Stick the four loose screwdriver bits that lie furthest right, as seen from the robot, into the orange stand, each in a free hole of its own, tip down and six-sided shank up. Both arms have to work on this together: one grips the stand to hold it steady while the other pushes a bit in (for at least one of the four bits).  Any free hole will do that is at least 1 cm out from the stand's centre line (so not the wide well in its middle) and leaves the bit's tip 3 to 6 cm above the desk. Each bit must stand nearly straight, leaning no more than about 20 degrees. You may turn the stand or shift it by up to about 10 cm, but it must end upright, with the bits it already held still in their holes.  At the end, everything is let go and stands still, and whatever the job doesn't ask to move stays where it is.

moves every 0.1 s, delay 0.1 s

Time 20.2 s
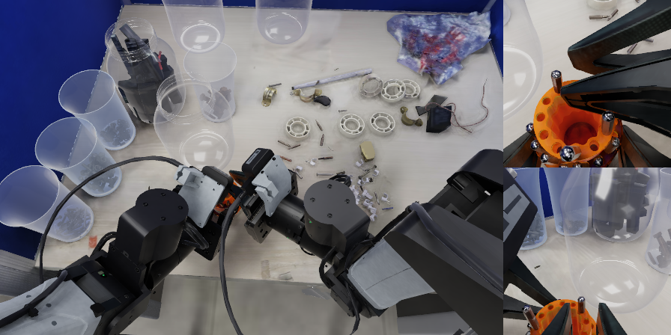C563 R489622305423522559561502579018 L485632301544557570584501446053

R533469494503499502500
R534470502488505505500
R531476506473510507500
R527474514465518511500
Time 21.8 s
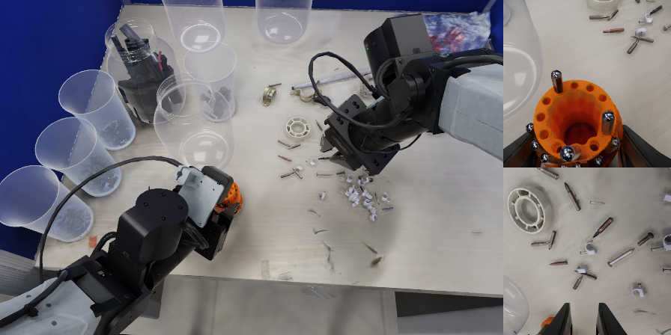C563 R530623317468593518561535429018 L485632301544557570584501446053

R513510522481537496500
R510509519484533495500
R507508517487530495500
R506505515490525495500
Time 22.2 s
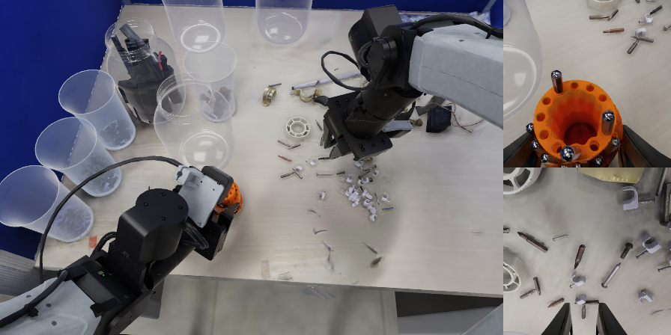C563 R532629321475597504536513408018 L485632301544557570584501446053

R504503514492521495500
R503500513495516496500
R502499512497512496500
R502496510500508497500
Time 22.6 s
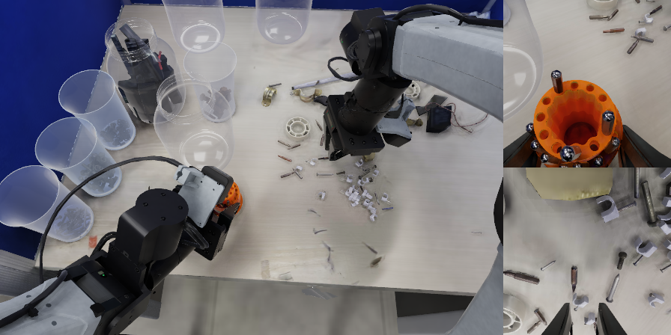C563 R533633322480598495515498401018 L485632301544557570584501446053

R502494510502505498500
R501492510503503499500
R501492509503501499500
R501492509503500499500
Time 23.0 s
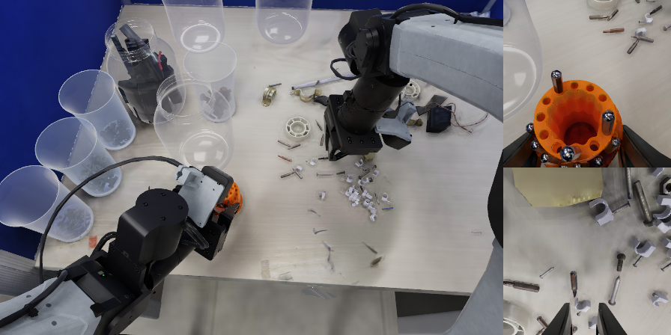C563 R534634322481598493509495401018 L485632301544557570584501446053

R501492510503500499500
R501494508
R501497504
hold
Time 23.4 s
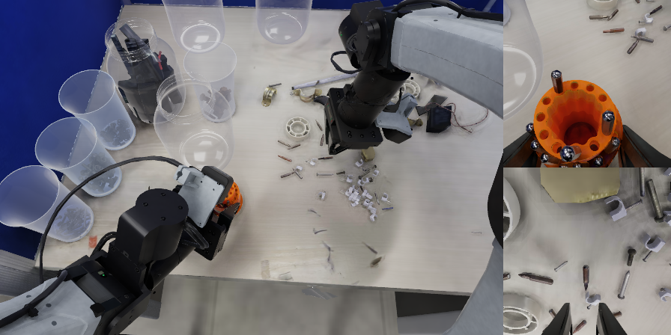C563 R534632324481598496509497400018 L485632301544557570584501446053

hold
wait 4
R502506497
R505511493
R505515491
